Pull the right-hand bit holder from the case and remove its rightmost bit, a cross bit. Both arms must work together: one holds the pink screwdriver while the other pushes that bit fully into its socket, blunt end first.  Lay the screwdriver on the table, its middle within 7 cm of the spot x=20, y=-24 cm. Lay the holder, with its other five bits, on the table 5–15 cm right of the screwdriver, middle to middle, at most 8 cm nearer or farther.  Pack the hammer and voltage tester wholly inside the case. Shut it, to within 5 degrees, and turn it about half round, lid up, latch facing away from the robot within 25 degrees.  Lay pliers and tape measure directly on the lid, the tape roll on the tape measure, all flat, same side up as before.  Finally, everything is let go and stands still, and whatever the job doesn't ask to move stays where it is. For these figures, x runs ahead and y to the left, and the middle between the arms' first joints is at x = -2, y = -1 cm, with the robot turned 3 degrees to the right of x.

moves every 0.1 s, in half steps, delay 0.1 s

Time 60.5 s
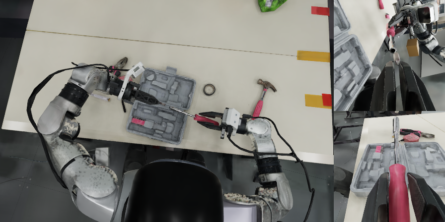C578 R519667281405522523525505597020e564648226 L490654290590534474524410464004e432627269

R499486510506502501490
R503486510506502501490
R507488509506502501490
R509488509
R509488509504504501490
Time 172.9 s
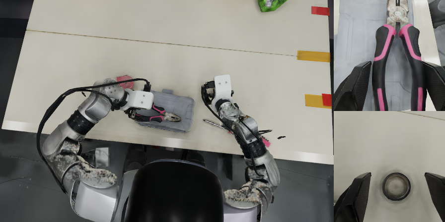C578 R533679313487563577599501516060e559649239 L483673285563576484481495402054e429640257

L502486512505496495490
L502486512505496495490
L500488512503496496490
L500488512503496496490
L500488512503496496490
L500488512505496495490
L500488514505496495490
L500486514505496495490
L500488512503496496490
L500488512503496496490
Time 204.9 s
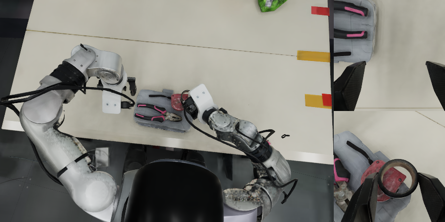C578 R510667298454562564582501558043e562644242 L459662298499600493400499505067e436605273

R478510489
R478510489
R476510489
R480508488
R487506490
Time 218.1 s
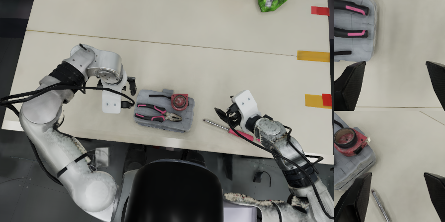C578 R538662291454565561581503558058e574628224 L459662298499600493400500504067e436605272

R499484510508500501500
R499484510508500501500
R499482510508500501500
R497482510508500501500
R497480510508498503500
R497480510508498501500
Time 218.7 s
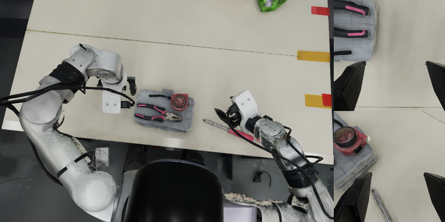C578 R538662291454565561581503558058e574628223 L459662298499600493400500504067e436605272

R500480512508500501500
R500482512508500501500
R500482512508500501500
R500480512508500501500
R500480512508500501500
R500480512508500501500
R500480512508500501500
R500480512508498501500
R500480512508498501500
R500482512508500501500
R500482512508500501500
R500482512508500501500
R500482512508500501500
R500482512508500501500
R499482510508500501500
R499482510508500501500
R499482510508500501500
R500480512508500501500
R498480512508498501500
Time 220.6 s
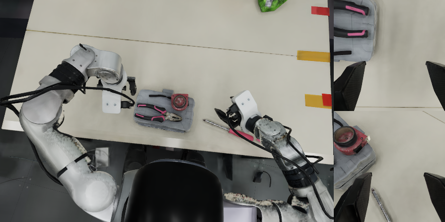C578 R538662291454565561581503558058e574628223 L459662298499600493400500504067e436605272

R497484510508498501500
R499486508506500501500
R499488508506500501500
R499488506
R499488506
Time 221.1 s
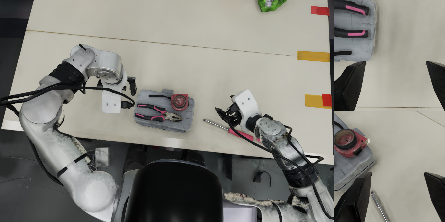C578 R538661292454564562581503558058e574628224 L459662298499600493400500504067e436605272

R499488506
R499486508506500501500
R499488508
R499488508
R499488506
R499488506
R499488506
R497486508
R499486508
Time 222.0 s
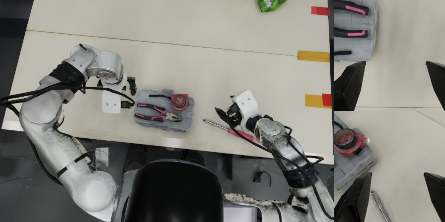C578 R538662292454564562581503558058e574628223 L459662298499600493400500504067e436605272

done
